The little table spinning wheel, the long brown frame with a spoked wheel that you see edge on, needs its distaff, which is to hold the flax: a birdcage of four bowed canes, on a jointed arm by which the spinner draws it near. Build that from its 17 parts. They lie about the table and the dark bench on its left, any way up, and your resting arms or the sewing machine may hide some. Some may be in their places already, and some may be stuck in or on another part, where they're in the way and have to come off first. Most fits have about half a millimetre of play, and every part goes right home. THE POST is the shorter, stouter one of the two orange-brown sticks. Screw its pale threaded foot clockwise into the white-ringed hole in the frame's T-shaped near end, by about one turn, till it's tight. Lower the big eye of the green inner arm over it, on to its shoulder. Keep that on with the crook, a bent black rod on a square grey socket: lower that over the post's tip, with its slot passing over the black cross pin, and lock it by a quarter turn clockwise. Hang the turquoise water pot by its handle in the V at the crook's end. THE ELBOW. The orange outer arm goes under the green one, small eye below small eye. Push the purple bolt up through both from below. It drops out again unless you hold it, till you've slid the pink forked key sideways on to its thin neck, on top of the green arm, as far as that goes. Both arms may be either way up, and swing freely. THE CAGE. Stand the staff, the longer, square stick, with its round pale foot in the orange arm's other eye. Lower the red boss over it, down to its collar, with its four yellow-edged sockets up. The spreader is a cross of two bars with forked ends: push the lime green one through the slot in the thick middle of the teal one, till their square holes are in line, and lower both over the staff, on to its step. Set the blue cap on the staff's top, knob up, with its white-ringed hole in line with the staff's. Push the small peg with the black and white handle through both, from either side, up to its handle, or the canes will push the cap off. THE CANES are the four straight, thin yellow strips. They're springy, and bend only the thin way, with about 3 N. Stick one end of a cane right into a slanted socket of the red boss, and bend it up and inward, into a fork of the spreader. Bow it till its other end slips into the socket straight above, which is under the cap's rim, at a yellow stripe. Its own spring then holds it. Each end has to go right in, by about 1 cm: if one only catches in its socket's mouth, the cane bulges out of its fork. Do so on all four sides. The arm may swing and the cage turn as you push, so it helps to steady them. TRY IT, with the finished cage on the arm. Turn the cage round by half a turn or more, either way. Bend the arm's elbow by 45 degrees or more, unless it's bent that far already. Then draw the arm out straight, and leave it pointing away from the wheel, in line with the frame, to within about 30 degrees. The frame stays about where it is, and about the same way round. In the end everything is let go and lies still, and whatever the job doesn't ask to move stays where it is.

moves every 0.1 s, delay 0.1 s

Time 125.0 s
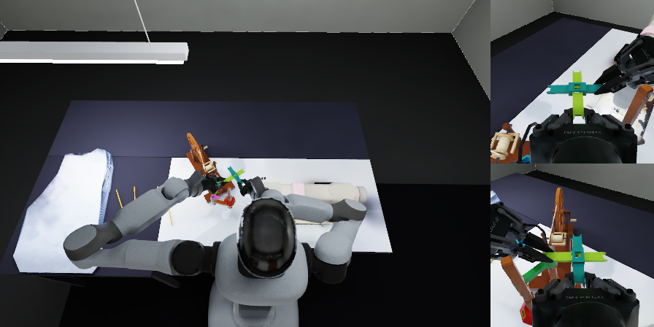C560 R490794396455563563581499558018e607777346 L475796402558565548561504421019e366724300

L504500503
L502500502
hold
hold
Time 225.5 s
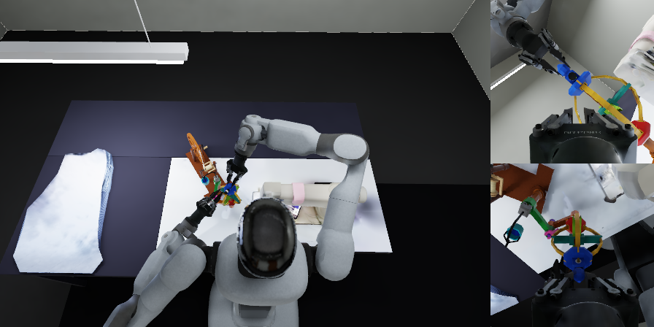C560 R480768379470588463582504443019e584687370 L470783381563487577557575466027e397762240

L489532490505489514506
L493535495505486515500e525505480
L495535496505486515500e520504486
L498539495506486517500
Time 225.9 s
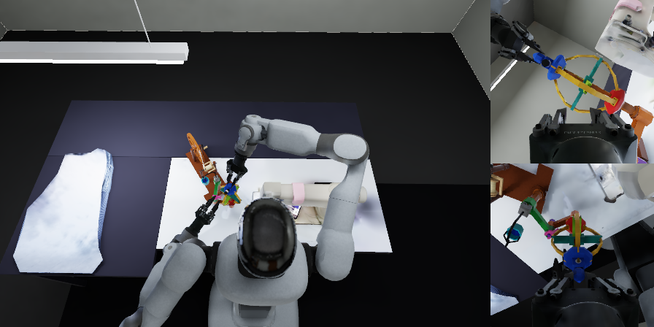C560 R480768379470588463582504443019e584687370 L466798377551494586541589482040e409762230

L496544495506484519500
L496544495507483519500
L496543495507484518500
L497538496505487515500e527516498
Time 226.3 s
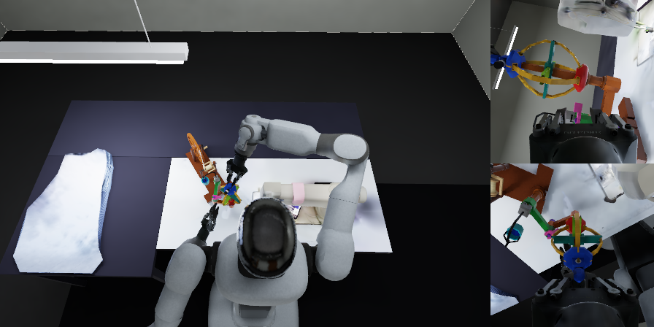C560 R480768379470588463582504443019e584687370 L464813376533497594519598496040e421767226

L498532496503489512500e518514502
L500523497503493509500
L501517497502495506500
L500509499501497503500
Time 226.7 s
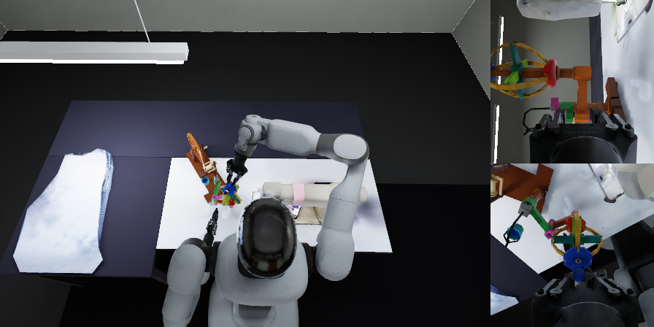C560 R480768379470588463582504443019e584687370 L463824375519496598501600503040e430772226

L502504499
hold
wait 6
R500500500500507500490
R500500500500515501490
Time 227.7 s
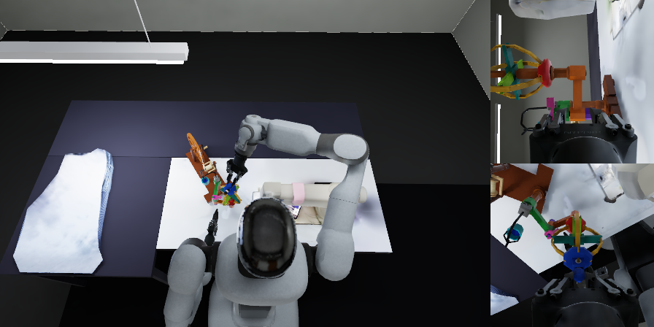C560 R480768379468588464580504440019e586686369 L463825375518496598501600504040e432773226

R501500499499525501490
R501500498499533501490
R502500497499540501490
R502500495499543502490e539510484
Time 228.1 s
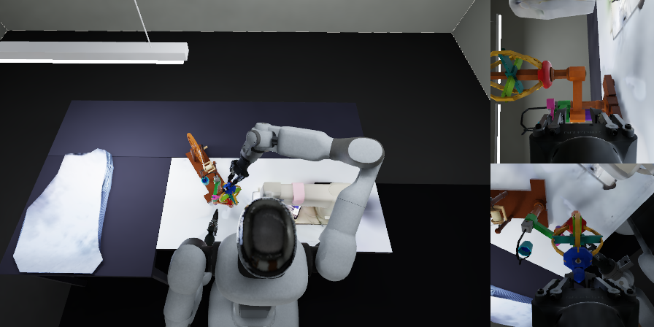C560 R480768380453587482542504409019e597687365 L463825375518496598501600504040e432773226

R503501493499544502490
R502502490499544501490
R502502491498546501490
R505502494499552500490e476455488
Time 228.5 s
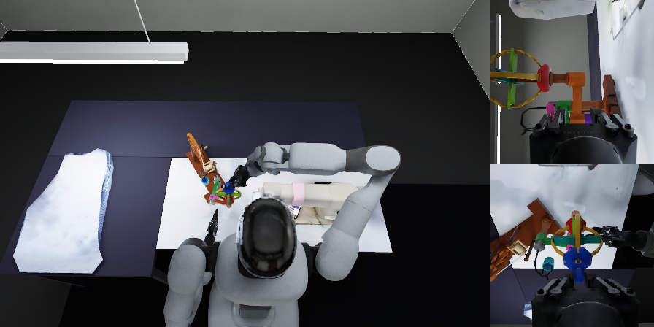C560 R479768379447584505494502400019e605688361 L463825375518496598501600504040e432773226

R508503496499558499490e458447492
R514506499498563497490e441452500
R518507501498562496490e435466507
R518507497498555495490e432480513
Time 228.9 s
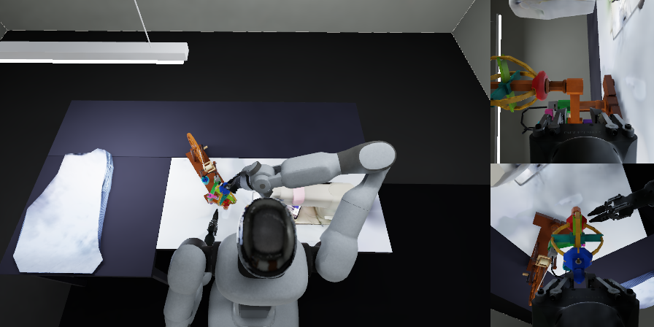C560 R477767378455583534436497423019e594678361 L463825375518496598501600504040e432773226

R509505493499538496490e444492512
R498501496499525500490
R497500500499517501490
R497500500500511500490
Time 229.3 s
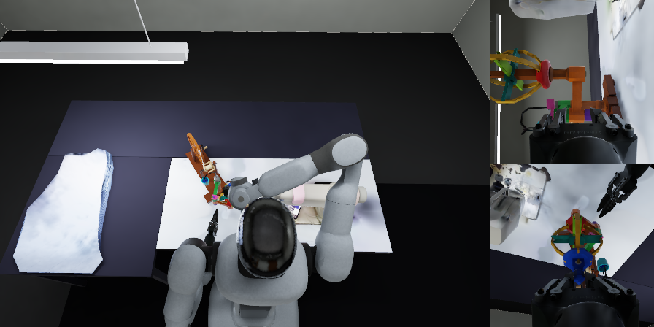C560 R480768377481585550405498469019e574673364 L463825375518496598501600504040e432773226

R498500500500505500490
hold
hold
hold
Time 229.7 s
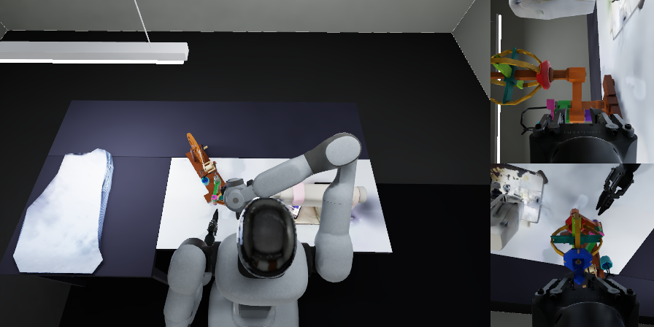C560 R480768377484585550404498472018e570673364 L463825375518496598501600504040e432773226

R500500500500501500517
R500500500500501500517
R500500500500500500515
R500500500500500500505
hold
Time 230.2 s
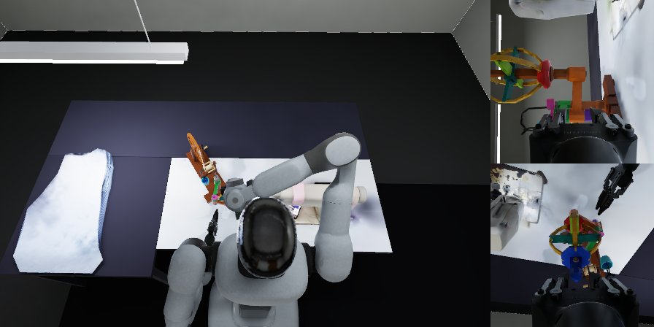C560 R480768377484585550404498473034e570673364 L463825375518496598501600504040e432773226

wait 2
R500500500500492500500
R500500500500485499500
R503501500500476499500
R503502499500468500500
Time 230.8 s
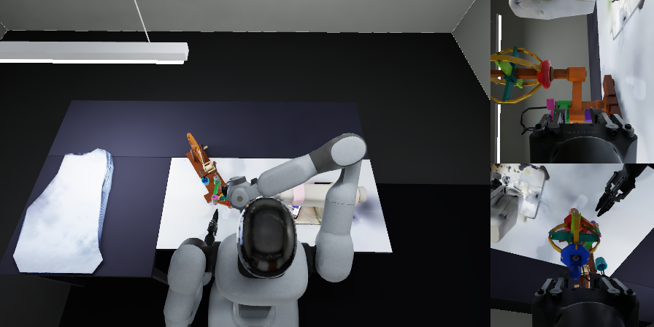C560 R479768377476585548409498458034e577675364 L463825375518496598501600504040e432773226

R506503499500460499500e569537499
R506504498500455499500e569550499
R505503499499455500500
R505502502499457500500
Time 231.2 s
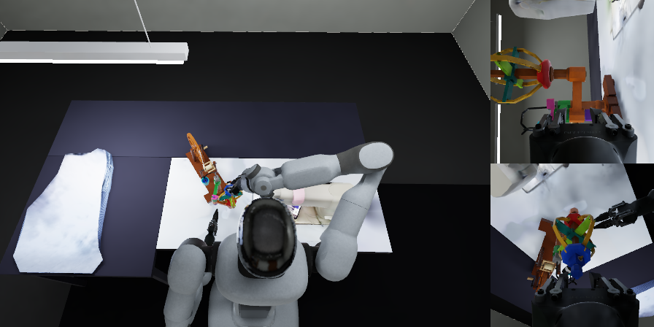C560 R480768377451584523460502409034e601687363 L463825375518496598501600504040e432773226

R504501504498463500500
R505502503499463498500
R508503505500465497500e493485497
R508503505500469497500e487480499
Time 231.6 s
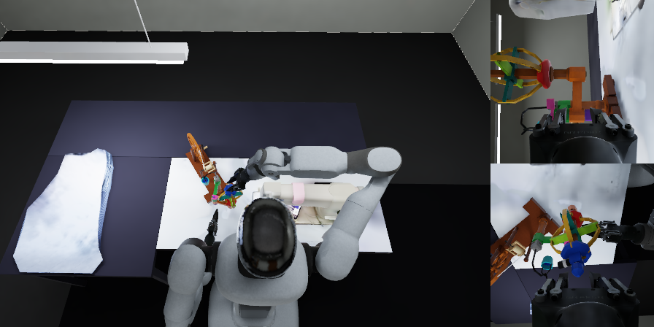C560 R479768377445584501498501400034e607692362 L463825375518496598501600504040e432773226

R508503506501477497500
R505501507501488498500
R501500503500495500500e492487498
R500500502e494489497
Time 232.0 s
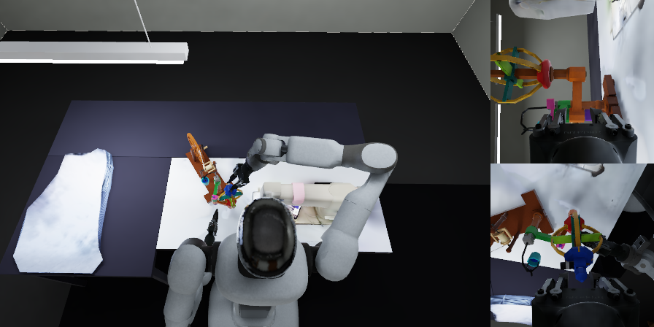C560 R481768378449585487526501403034e603687362 L463825375518496598501600504040e432773226

R501501501
hold
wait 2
R500501497502498502500
R499501494505496504500
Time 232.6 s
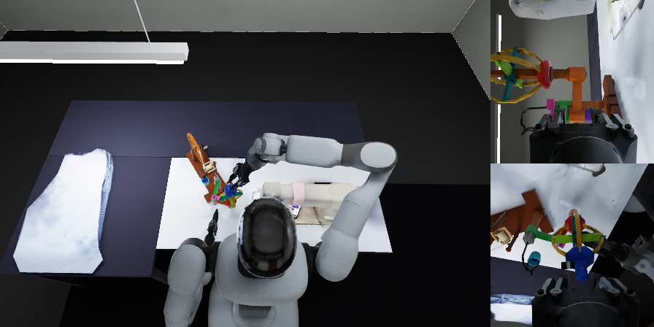C560 R481768379448585487527502404034e602685361 L463825375518496598501600504040e432773226

R500502494503497503466
R500502495500498501466e499495497
R500501499500499500477e497494498
R501501500500500499482
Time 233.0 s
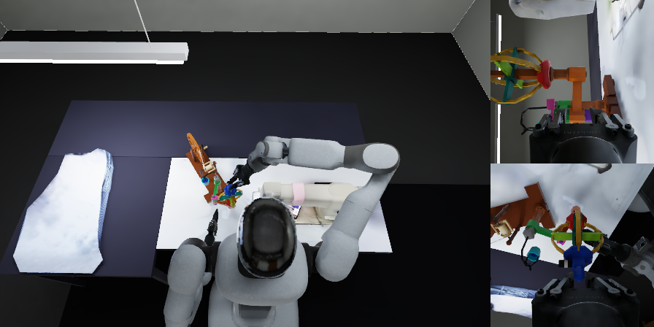C560 R480769377446583488530506405018e604685360 L463825375518496598501600504040e432773226

R501500500500500500482
R501500500500500500482
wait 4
R500500499499507500490
R500500500499514500490
R500501499499523501490
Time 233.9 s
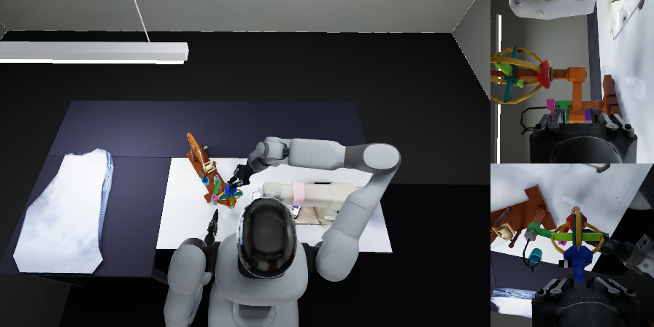C560 R480769378445583491523505403018e604684359 L463825375518496598501600504040e432773226

R500500498499529501490e506490489
R501501495499535501490e497479489
R502501497500540501490
R502501496499542501490
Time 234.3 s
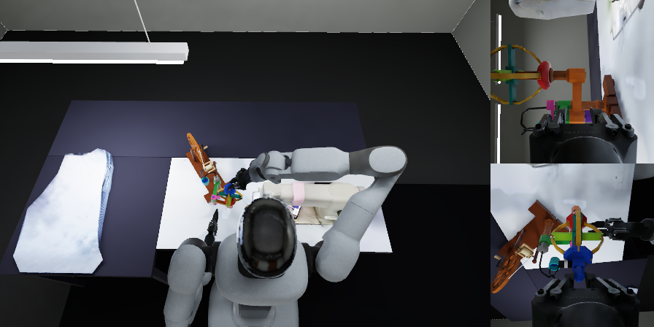C560 R480768378445582515477502403018e604680357 L463825375518496598501600504040e432773226

R503501496499543501490
R502501496499538500490
R500501495499531500490e457497518
R499500497500525500490e465507520
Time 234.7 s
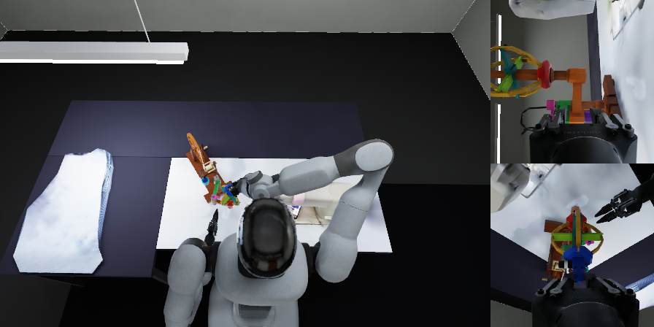C560 R481769378463582544423500436018e589672359 L463825375518496598501600504040e432773226

R497500496499521501490
R497500498499515501490
R497500500499510500490
R499499500500505500490e493507506
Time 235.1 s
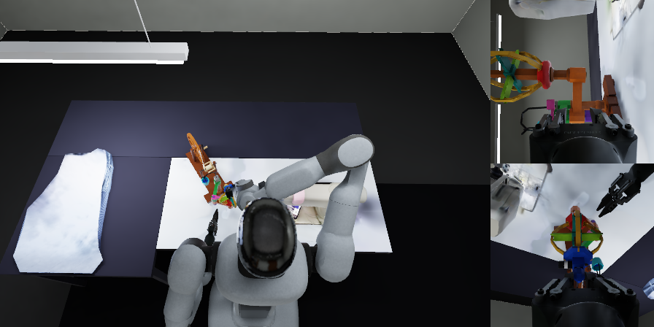C560 R481769377472582551411498455018e579673363 L463825375518496598501600504040e432773226

Re499507505
hold
hold
hold
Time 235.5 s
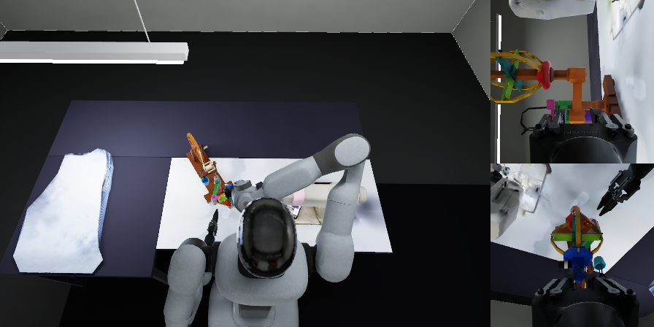C560 R480769377474582552410498457018e577674364 L463825375518496598501600504040e432773226

R499500500500500500518
R499500500500500500518
R499500500500500500516
R500500500500500500506
hold
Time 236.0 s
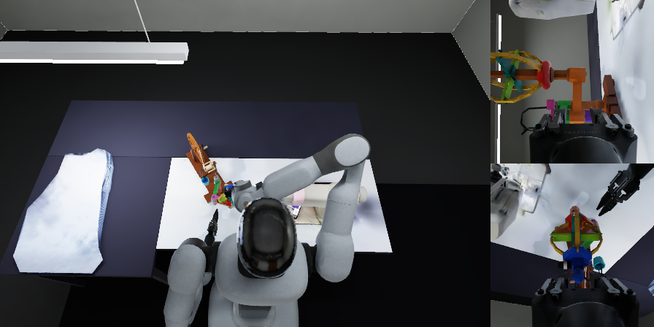C560 R480769376474582551410498457035e577674364 L463825375518496598501600504040e432773226

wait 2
R500491502
R499481504
R510475505500494501500
R521474504500487501500
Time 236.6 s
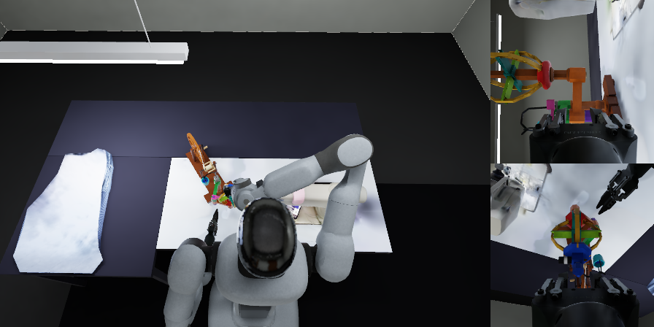C560 R481763377472582550411498454036e587676361 L463825375518496598501600504040e432773226

R541479501500478500500
R552484498500471500500e609549461
R556490497498473500500e600561456
R549492495497477501500
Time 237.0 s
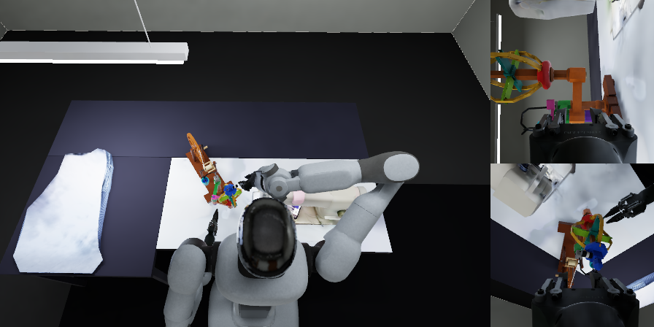C560 R497756378458582539432500427036e614682351 L463825375518496598501600504040e432773226

R539492497499481501500
R532493499499485501500
R530494502500489499500e506452440
R527495503500492499500e504472457
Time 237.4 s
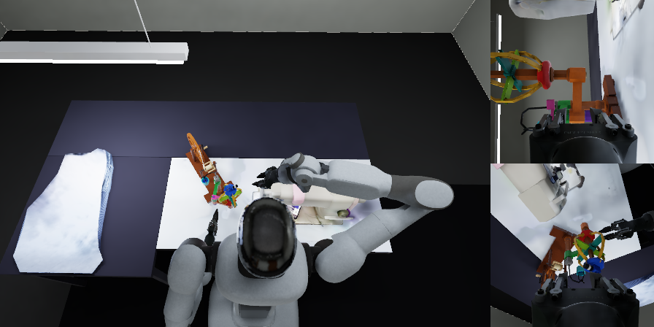C560 R509754377448582524454497411036e632686332 L463825375518496598501600504040e432773226

R515497504
R505499502
hold
hold
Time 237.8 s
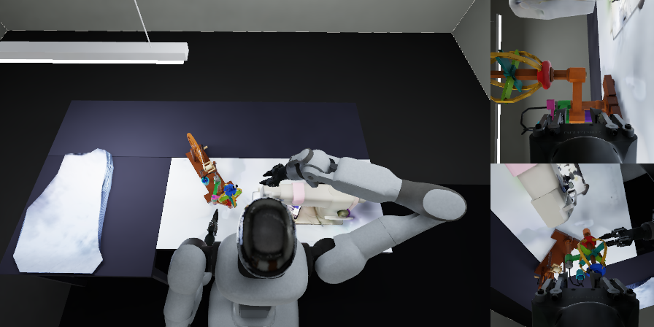C560 R515753378448582522458498409036e633680323 L463825375518496598501600504040e432774227

hold
L506500508501502500500
L512500516502504500500
L514500523501504501500
L511501525
L508499520
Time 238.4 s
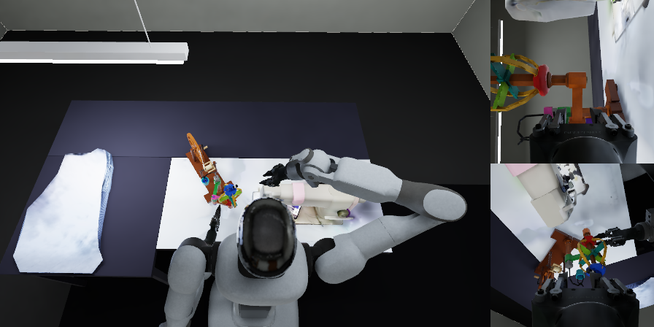C560 R515753378447582522458498409036e633680322 L467826381522495597500600505040e431778230

L506499514
L504501506500501500460
L502500502500501500460
L501501500500500500471
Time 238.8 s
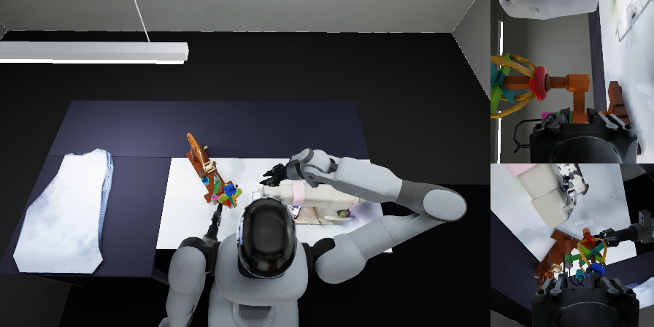C560 R515753378447582522458498409036e633680322 L469825386522495597500600505023e432782233

L501500500500500500483
L501500500500500500483
L501500500500500500483
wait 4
L505500497500507500490
L509500494500514500490
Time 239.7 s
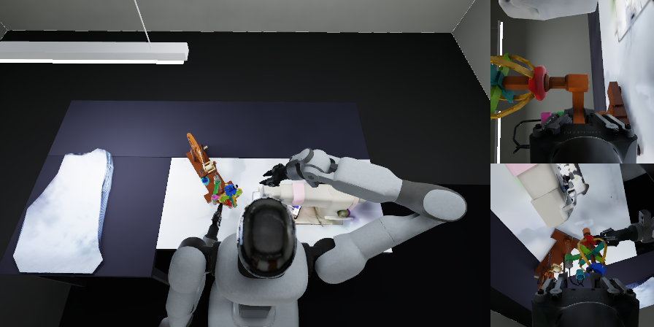C560 R515753378447582522458498409036e633680322 L470825386524495597500600505018e430782234

L509500493500518500490
L510500493501519500490
L511500495501520500490e476502518
L511500495500521500490e480504520
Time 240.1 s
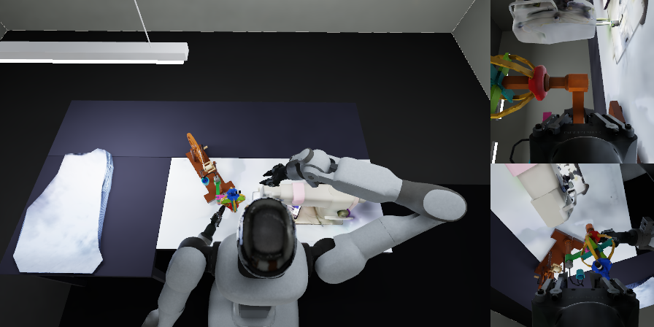C560 R515753378447582522458498409036e633680322 L475825383548495588502600505018e417781239

L510500496500521500490
L509500497500521500490
L509500499500520500490
L509500500500519500490e476504536
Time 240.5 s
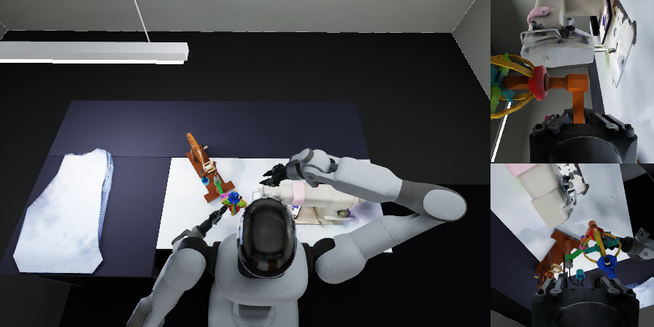C560 R515753378447582522458498409036e633680322 L480825381571495570503600504018e407782250

L507500500500514500490
L504500500500510500490
L502499500500505499490
hold
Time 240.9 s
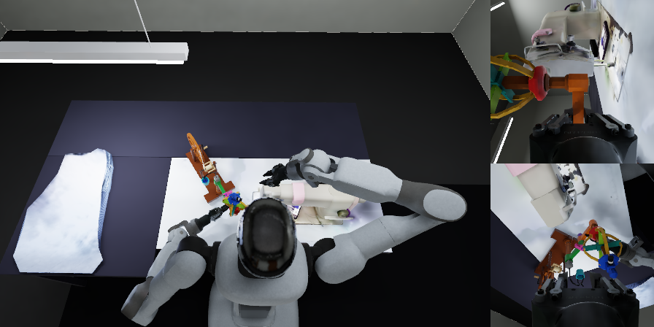C560 R515753378447582522458498409036e633680322 L482825381583495556503600504018e400783260

hold
hold
L501499499500501500516
L501499499500501500516
L500499499500500500514
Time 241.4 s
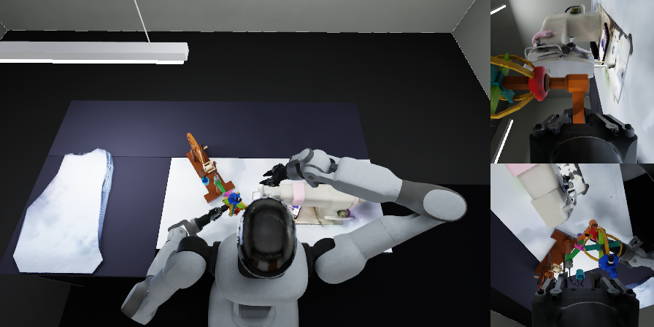C560 R515753378447582522458498409036e633680322 L482825380583495555504600504023e400784261

L499500501500500500505
hold
hold
hold
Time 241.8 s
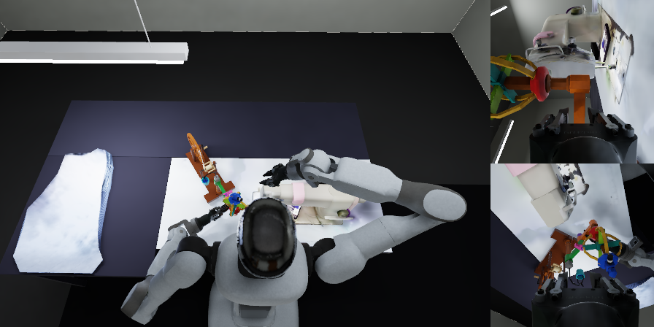C560 R515753378447582522458498409036e633680322 L482825380583495555504600504033e399783261

L490501494
L482501489
L469503482
L461503477
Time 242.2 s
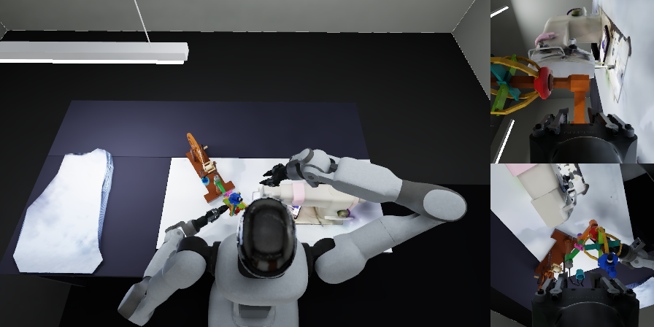C560 R515753378447582522458498409036e633680322 L478825377583494555505600504033e397780260

L459505477e476470497
L463505480e477472500
L472504483
L479504486
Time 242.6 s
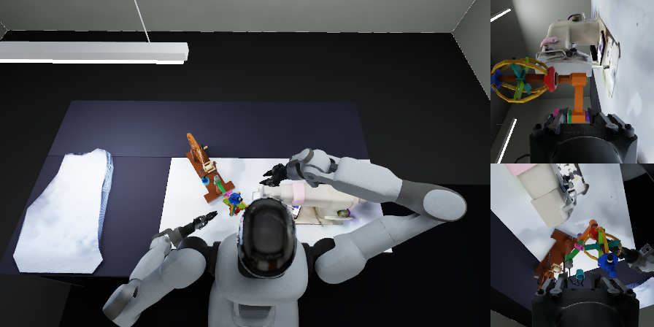C560 R515753378447582522458498409036e633680322 L462825367583494555505600503033e389770258

L489502494
L495502499
hold
hold
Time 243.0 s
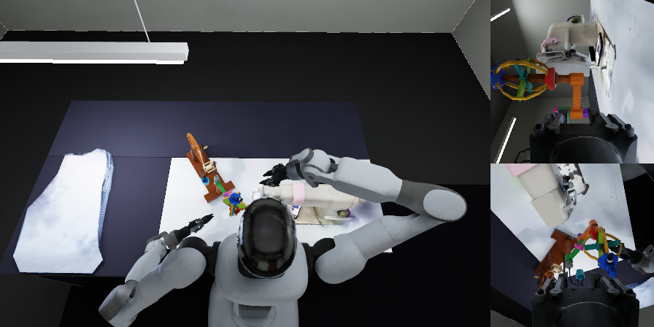C560 R515753378447582522458498409036e633680322 L459826365583495555504600503033e388768258

hold
hold
hold
hold
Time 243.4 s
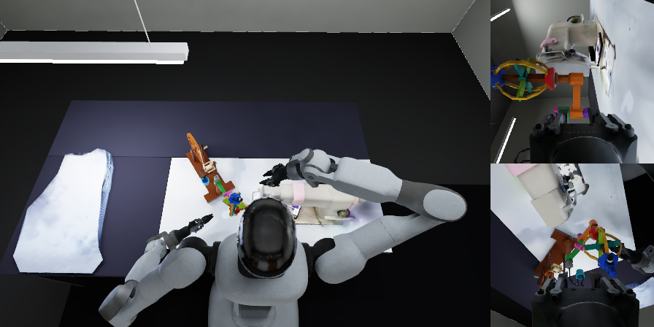C560 R515753378447582522458498409036e633680322 L459826365583495555504600503033e388768258

hold
hold
hold
hold
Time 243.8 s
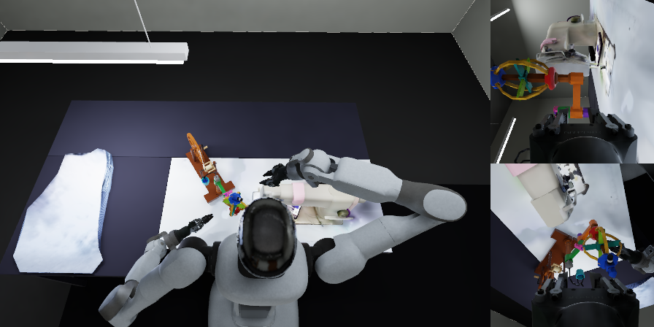C560 R515753378447582522458498409036e633680322 L459826366583495555504600503033e388768258

hold
hold
hold
hold
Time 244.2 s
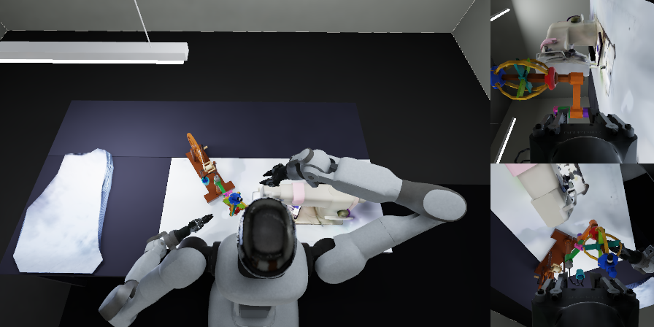C560 R515753378447582522458498409036e633680322 L459826366583495555504600503033e388768258

done
